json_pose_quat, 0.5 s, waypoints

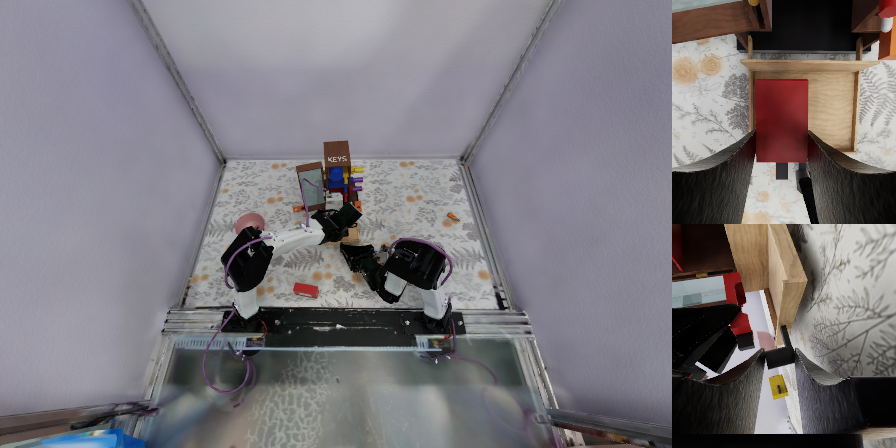R 260 -13 39, 88 39 -27, -25 -10 -96, 33. L 327 31 83, 70 6 -71, 8 -100 -1, 49. Camera -173 -1 957, 51 2 -86, 1 -100 -2
{"right": {"position": [0.260, -0.013, 0.039], "rotation": [0.507, -0.666, 0.436, -0.330], "gripper": 0.033}, "left": {"position": [0.327, 0.031, 0.083], "rotation": [0.019, -0.923, -0.037, -0.382], "gripper": 0.049}}

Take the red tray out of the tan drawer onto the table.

{"right": {"position": [0.259, -0.012, 0.037], "rotation": [0.506, -0.668, 0.438, -0.325], "gripper": 0.000}, "left": {"position": [0.324, 0.034, 0.107], "rotation": [0.016, -0.922, -0.042, -0.385], "gripper": 0.006}}
